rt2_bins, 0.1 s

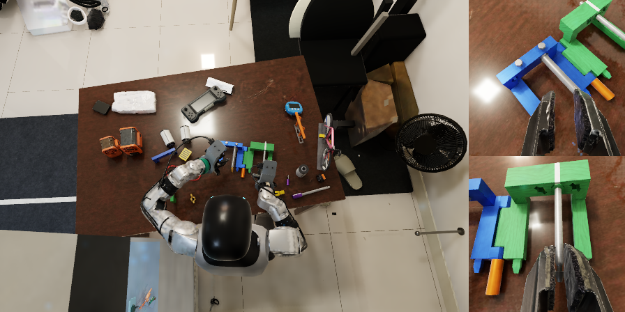R 281 -115 47, 82 -1 -57, -13 -98 -17, 7. L 311 42 96, 45 -62 -64, -80 -60 1, 20. Camera 1 -12 1078, 31 2 -95, 1 -100 -1

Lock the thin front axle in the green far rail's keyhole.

0 128 128 128 114 129 128 255 128 128 128 128 128 128 188
